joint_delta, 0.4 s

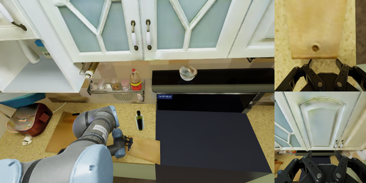R joints -117 -60 -128 -29 113 -17, 370 -528 1194, 84 1 -55, 1 -100 0, 87. L joints -72 -222 -50 2 90 114, 425 295 4, 0 0 -100, -99 12 0, 88. Camera -2 -1 1292, 64 14 -76, 9 -99 -11

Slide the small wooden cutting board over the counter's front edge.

R500500500500500500501 L479500492507500478500
